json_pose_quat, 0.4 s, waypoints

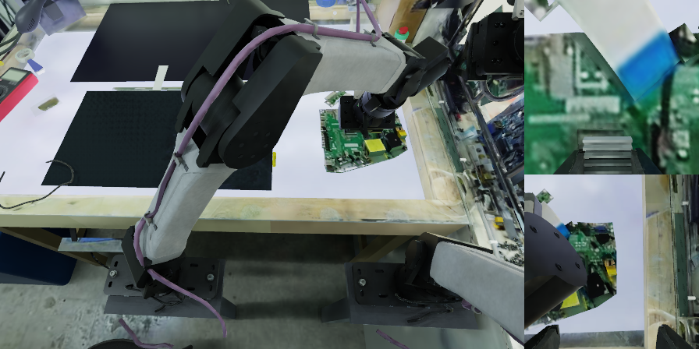R 259 -262 268, 56 0 -83, -1 -100 0, 45. L 328 -153 57, 42 0 -91, 1 -100 1, 21. Camera -77 18 549, 49 5 -87, 4 -100 -4
{"right": {"position": [0.259, -0.262, 0.268], "rotation": [0.001, 0.955, -0.003, 0.295], "gripper": 0.045}, "left": {"position": [0.328, -0.153, 0.057], "rotation": [0.003, 0.977, 0.005, 0.213], "gripper": 0.021}}

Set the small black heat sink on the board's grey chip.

{"right": {"position": [0.259, -0.261, 0.269], "rotation": [-0.003, 0.955, -0.003, 0.295]}, "left": {"position": [0.331, -0.150, 0.052], "rotation": [-0.002, 0.976, 0.007, 0.216], "gripper": 0.000}}
